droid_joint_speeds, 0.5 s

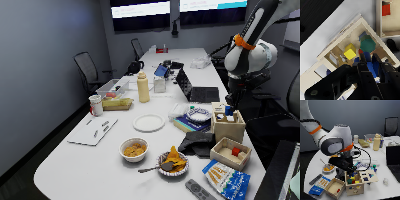R joints -42 -1 7 -156 -5 159 -21, 339 -240 208, 1 -5 -100, 18 98 -5, 17. Camera 86 544 626, 67 -62 -42, -71 -70 -8

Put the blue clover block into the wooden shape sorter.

[-0.02, 0.09, -0.02, 0.12, -0.01, -0.05, -0.04, 1.00]
